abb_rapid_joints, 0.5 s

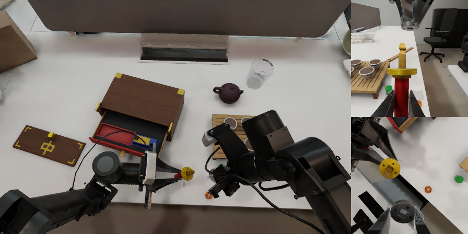R joints 26 91 92 -76 -23 -7, 267 -100 214, 4 45 -89, 60 -73 -34, 28. L joints -27 107 36 69 61 2, 277 -7 136, 2 -100 -3, -100 -2 0, 16. Camera 154 -3 750, 44 2 -90, 5 -100 0
T_ROB_R: MoveAbsJ [25.7,90.5,92.3,-76.2,-23.2,-7.4], vmax, fine, tool0;
T_ROB_R: g_MoveTo 28.1;
T_ROB_L: MoveAbsJ [-27.5,107.0,35.9,69.4,60.6,2.5], vmax, fine, tool0;
T_ROB_L: g_MoveTo 15.9;

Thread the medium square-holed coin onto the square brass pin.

T_ROB_R: MoveAbsJ [29.0,91.8,92.0,-70.0,-24.9,2.1], vmax, fine, tool0;
T_ROB_R: g_MoveTo 0.0;
T_ROB_L: g_MoveTo 0.0;
